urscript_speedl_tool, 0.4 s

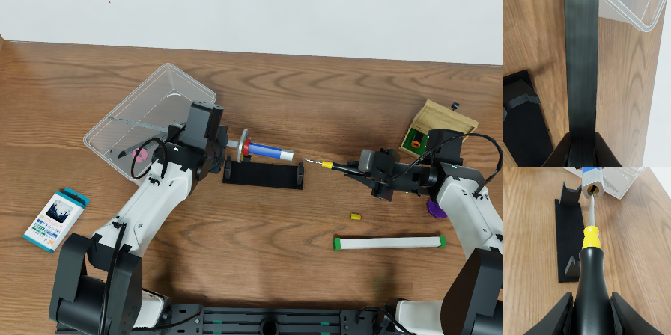R 231 761 333, -80 48 36, 23 -31 92, 24. L -66 772 408, 16 78 60, 16 -62 77, 14. Camera 933, 1 91 41, 100 -2 0

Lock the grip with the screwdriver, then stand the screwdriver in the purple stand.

speedl(in_tool([0.013, -0.028, 0.012, -0.06, -0.01, 0.16]), a=5) # right
rq_move(224) # right
speedl(in_tool([0.015, 0.005, 0.006, 0.22, -0.07, 0.08]), a=5) # left
rq_move(255) # left
